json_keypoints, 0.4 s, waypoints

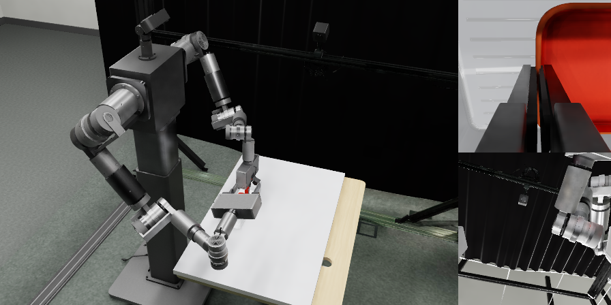R 485 -225 258, 0 100 0, -96 0 -27, 79. L 412 14 24, 1 -3 -100, -6 -100 3, 1. Camera 870 -1474 1298, -28 78 -56, 94 34 0
{"right": {"points": [484.8, -344.9, 258.3, 533.0, -225.1, 271.6, 437.7, -224.6, 244.9]}, "left": {"points": [410.8, 17.5, 144.4, 411.3, 3.4, 24.8, 412.5, 24.5, 24.1]}}

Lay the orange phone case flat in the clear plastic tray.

{"right": {"points": [484.1, -344.2, 256.2, 533.0, -224.3, 268.4, 436.5, -224.0, 242.1]}, "left": {"points": [410.5, 17.6, 143.6, 410.5, -5.2, 24.3, 412.7, 32.2, 23.1]}}
